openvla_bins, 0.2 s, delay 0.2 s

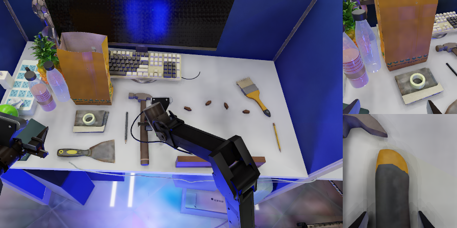R -46 26 946, -12 -16 98, 99 0 12, 47. L -392 40 683, 23 -59 78, 95 29 -6, 61. Camera 846, 10 -51 -86

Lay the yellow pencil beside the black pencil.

144 126 113 125 131 126 135 128 128 128 128 128 128 177
